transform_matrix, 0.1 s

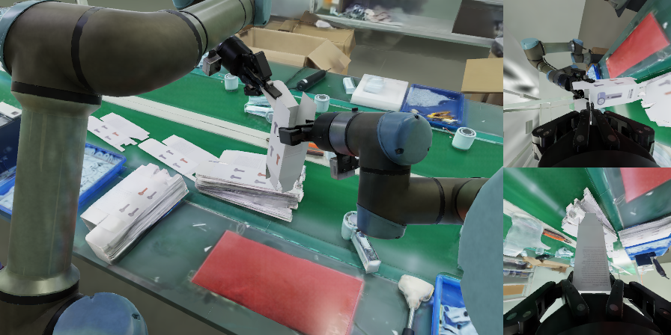R 522 220 293, 51 73 -46, -81 59 3, 68. L 570 294 336, -33 -88 -33, 18 29 -94, 2. Camera -116 9 729, 69 34 -64, 45 -89 0
right matrix: -0.289 -0.810 0.511 0.522 -0.354 0.586 0.729 0.220 -0.890 0.030 -0.456 0.293; gripper: 0.068
left matrix: -0.927 0.176 -0.331 0.570 0.370 0.289 -0.883 0.294 -0.059 -0.941 -0.333 0.336; gripper: 0.002

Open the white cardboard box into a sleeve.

right matrix: -0.289 -0.809 0.512 0.522 -0.354 0.587 0.729 0.220 -0.890 0.029 -0.456 0.294; gripper: 0.028
left matrix: -0.927 0.175 -0.332 0.570 0.371 0.289 -0.882 0.294 -0.059 -0.941 -0.333 0.336; gripper: 0.000
